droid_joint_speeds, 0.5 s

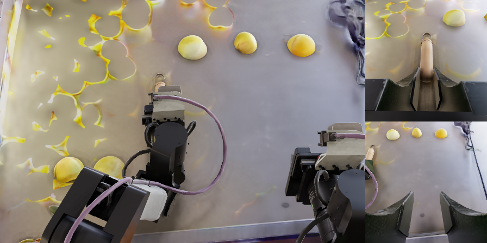R joints -5 80 32 35 -5 -1, 412 -228 149, 98 1 -22, 1 -100 0, 48. L joints -25 146 84 55 -29 -3, 603 23 20, 99 8 -10, 8 -100 0, 23. Camera -1 1 852, 57 -2 -82, -1 -100 2

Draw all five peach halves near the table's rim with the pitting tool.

[0.00, 0.00, 0.00, 0.00, 0.00, 0.00, 0.46, 0.00, -0.14, -0.02, -0.08, 0.00, -0.01, 0.45]
